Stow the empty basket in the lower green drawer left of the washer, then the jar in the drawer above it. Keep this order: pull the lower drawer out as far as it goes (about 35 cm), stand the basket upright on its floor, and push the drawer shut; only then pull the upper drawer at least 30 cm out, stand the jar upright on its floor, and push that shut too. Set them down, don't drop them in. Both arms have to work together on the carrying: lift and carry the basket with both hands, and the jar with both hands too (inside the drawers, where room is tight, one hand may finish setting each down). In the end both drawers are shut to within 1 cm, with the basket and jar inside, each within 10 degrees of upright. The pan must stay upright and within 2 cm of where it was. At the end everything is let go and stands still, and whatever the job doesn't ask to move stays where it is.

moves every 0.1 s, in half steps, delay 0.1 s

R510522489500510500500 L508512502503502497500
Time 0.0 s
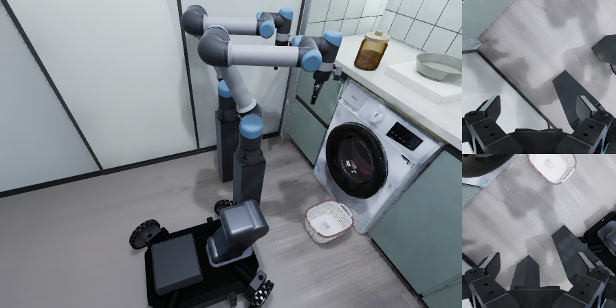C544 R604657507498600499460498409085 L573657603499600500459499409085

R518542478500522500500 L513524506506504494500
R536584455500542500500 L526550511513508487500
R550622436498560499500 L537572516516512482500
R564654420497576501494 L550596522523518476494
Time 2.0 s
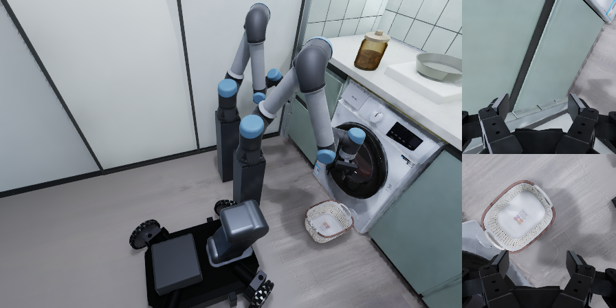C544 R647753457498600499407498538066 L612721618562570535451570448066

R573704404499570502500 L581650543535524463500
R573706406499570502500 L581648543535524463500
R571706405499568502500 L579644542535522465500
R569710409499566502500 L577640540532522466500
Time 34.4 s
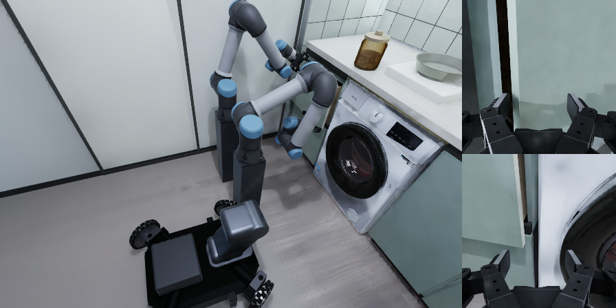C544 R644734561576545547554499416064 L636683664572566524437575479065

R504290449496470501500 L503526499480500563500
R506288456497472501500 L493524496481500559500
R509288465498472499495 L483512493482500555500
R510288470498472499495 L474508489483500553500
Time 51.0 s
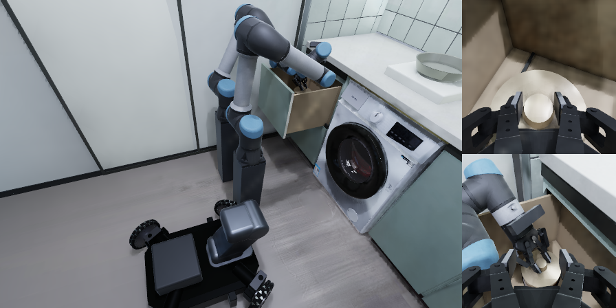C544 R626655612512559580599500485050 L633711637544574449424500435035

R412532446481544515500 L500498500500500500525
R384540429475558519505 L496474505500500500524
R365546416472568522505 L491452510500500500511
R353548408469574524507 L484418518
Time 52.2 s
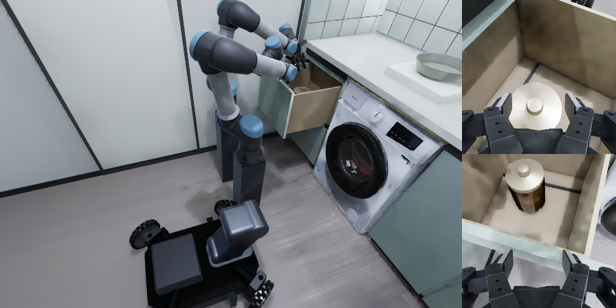C544 R578672582539588527551504414057 L623672644549577458437498423060

R479588455478550522507 L395302527511428512520
R519580481486532518500 L402336523509434511520
R542570499491518514500 L412366520507440511516
R539548504497510510500 L437410511504458506510
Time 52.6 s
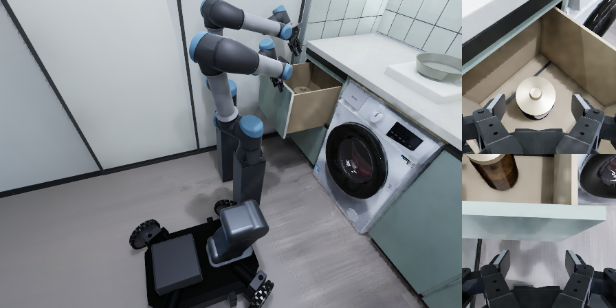C544 R575681577534593512533500406064 L611650647554581476460499408080

R529530507498504506500 L460444506503474505505
R517516506 L479470501501486503500
R509508505 L490486499502494501500
R505504504 L496492499
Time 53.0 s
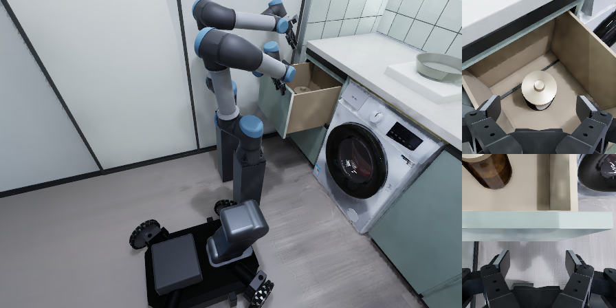C544 R578685577532594510531500405064 L606643648555582483471499404085

R503502503 L499496497
hold
hold
R510500503
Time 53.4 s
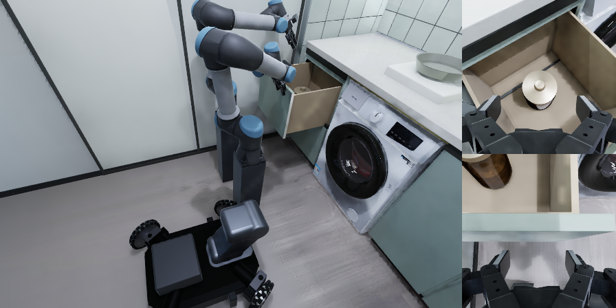C544 R578685577532594510531500405064 L606642648555582483471500404085

R519500506
R525498508
R529498509
R529498509501500498500
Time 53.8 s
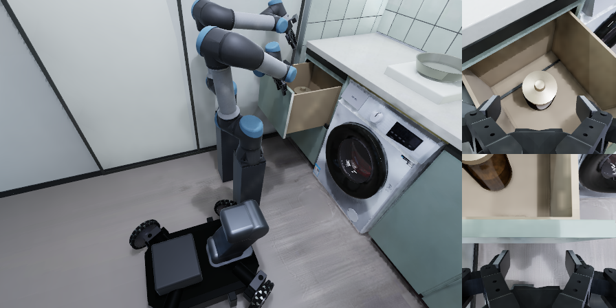C544 R581685578532594510531500405064 L606643648555582484471500404085

R530500510
R534500511502500494500
R538500512502500492500
R549500516504500489500
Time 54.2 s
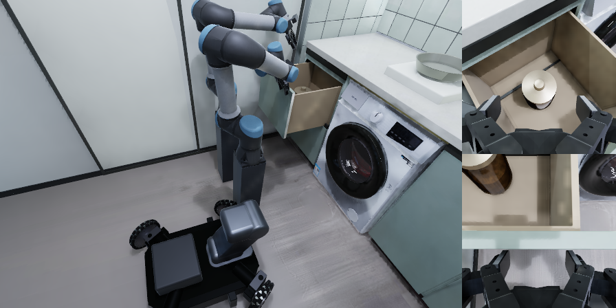C544 R584685580533594511531500405064 L606643648555582484471500404085

R560500517504500487500
R577502523506500481500
R592502528509500473500
R617502536512500464500
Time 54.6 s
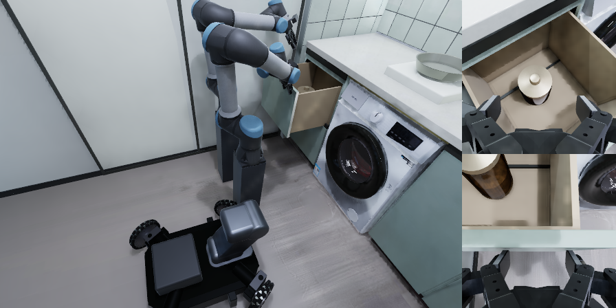C544 R592685582539591513531500405064 L606642647555582483471500404085

R638504543514500456500
R653504548516500451500
R660504550517500447500
R666504552518500445500
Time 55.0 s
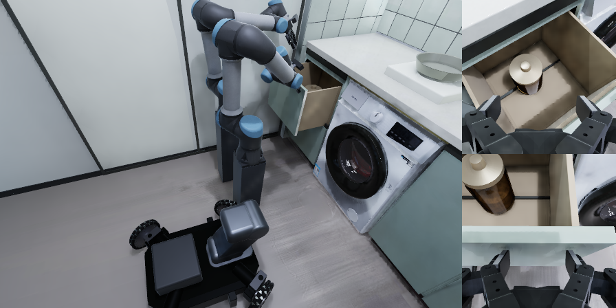C544 R609686588555581518532500405064 L606643647555582483471500404085

R668504552518502445500
R668504552518502445500
R668502552518502445500
R668502552518500445500
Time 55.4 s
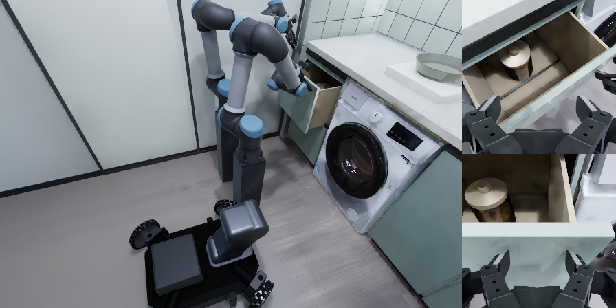C544 R629686594572565524531500405064 L606643648555582483471500404085

R670502553518500445500
R662502551517500447500
R655502548517500449500
R634502541514500456500
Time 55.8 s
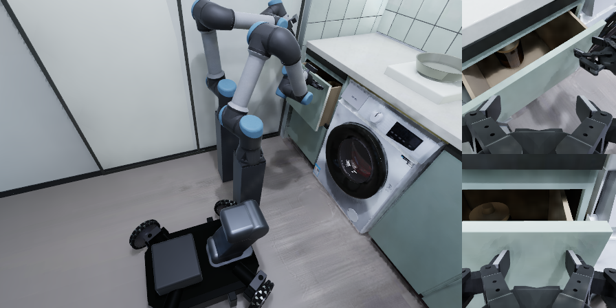C544 R649687601584546528531500405064 L606643648555582483471500404085

R615502535511500466500
R588500527507500477500
R569500520504500487500
R552500515502500492500
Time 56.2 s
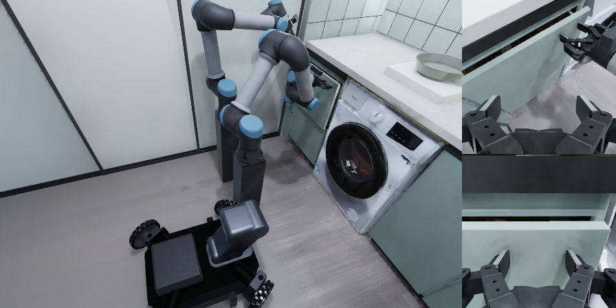C544 R663687605590532530532500405064 L606643648555582483471500404085

R539500510
R527500507
R516500503
R492498491499502502500
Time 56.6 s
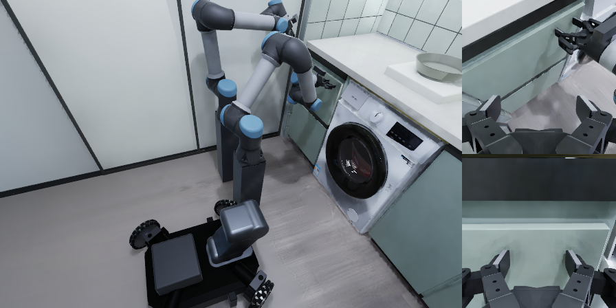C544 R667687607590531530532500405064 L606643648555582483471500404085

R473494481498502506500
R437486461497502510511
R407476444496500511511
R383470433496500513518
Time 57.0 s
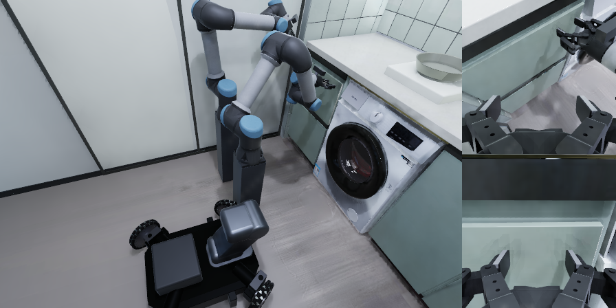C544 R663686604590533529531500405064 L606643648555582483471500404085

R369466424495500515517
R381470432496500513511
R396474439496500513510
R426482457497500510500
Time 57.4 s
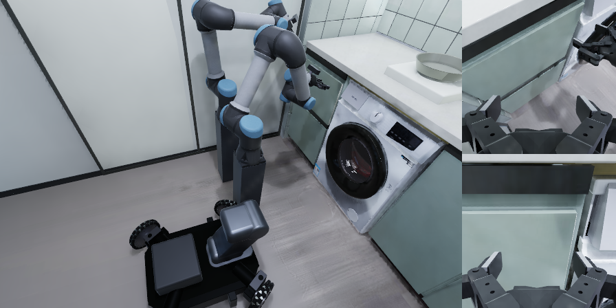C544 R649682596588538529531500405082 L606643648555582483471500404085

R452490474498500506500
R471494484
R483498493
R489498496
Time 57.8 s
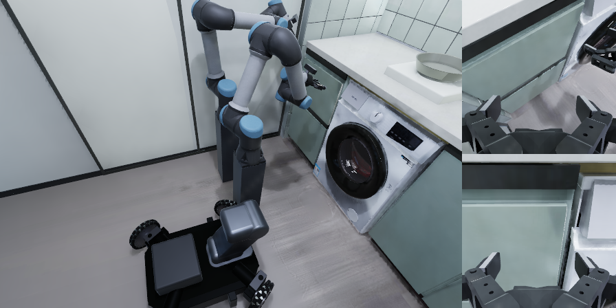C544 R644681592587540529531500405085 L606643648555582483471500404085

R492498498
R494498498
R496498499
hold
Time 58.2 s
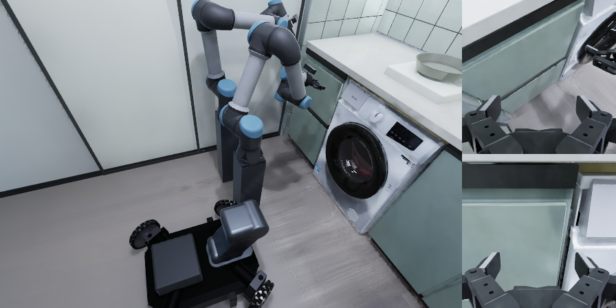C544 R643681592587541528531500405085 L606643648555582483471500404085

hold
hold
hold
hold
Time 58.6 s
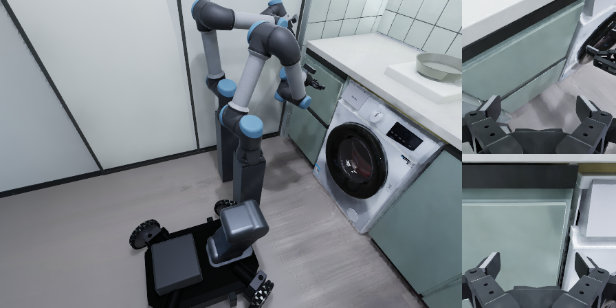C544 R643681592587541528531500405085 L606643648555582483471500404085

hold
hold
hold
hold
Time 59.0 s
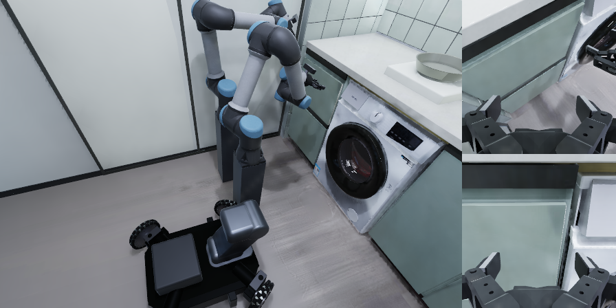C544 R643681592587541528531500405085 L606643648555582483471500404085

hold
hold
hold
hold
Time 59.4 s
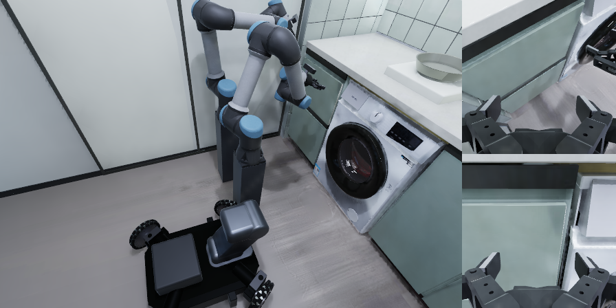C544 R643681592587541528531500405085 L606643648555582483471500404085

done
